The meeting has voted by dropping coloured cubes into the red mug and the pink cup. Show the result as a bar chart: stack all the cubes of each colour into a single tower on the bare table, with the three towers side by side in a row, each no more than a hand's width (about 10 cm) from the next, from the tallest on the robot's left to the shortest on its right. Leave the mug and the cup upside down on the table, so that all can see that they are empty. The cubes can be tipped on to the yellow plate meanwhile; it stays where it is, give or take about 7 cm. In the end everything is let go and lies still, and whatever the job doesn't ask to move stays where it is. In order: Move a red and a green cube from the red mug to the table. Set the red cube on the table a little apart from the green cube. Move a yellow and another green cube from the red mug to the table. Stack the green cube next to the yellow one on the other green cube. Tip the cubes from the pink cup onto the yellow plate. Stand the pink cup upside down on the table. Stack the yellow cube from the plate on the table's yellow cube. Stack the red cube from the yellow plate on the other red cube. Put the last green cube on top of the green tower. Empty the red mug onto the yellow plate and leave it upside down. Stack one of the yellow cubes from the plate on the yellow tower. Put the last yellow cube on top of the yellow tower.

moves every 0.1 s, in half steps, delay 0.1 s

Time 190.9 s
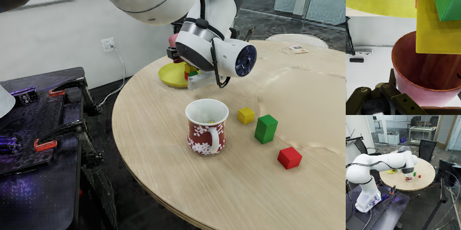C539 R495571435456522587411501455068e461482306

R522420521454502479490
R551442506450502477490
R572468491448502478490
R585492482452504480490
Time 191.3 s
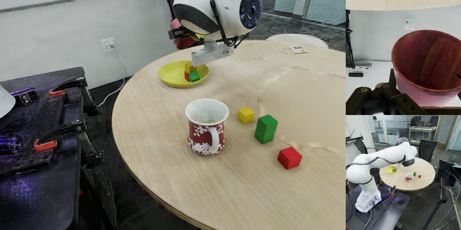C539 R499561438458538582411501454068e462469310

R595516475457504481490
R604534474460504481490
R607542475461504483490
R604548478463504485490
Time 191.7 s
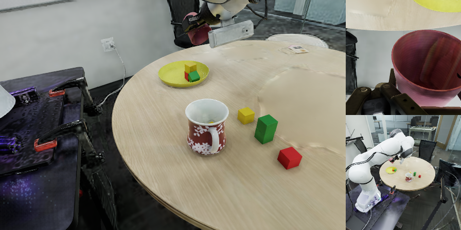C539 R514560435464559573411502455068e462457321

R601550481464502486490
R601552481465502488490
R575542485473502492490
R572550484473502492490
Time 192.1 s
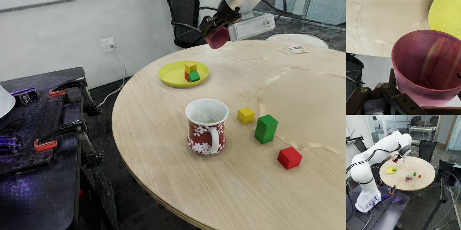C539 R527564433469571563411502454068e464457331

R572562481470502492490
R583574479466504490490
R583588483465504488490
R577598488465504488490
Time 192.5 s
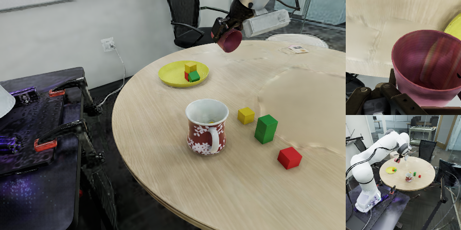C539 R536568431473580554411502454068e464459338

R566602490468504488490
R553592492474506491490
R539588493478506493490
R528582491482506495490
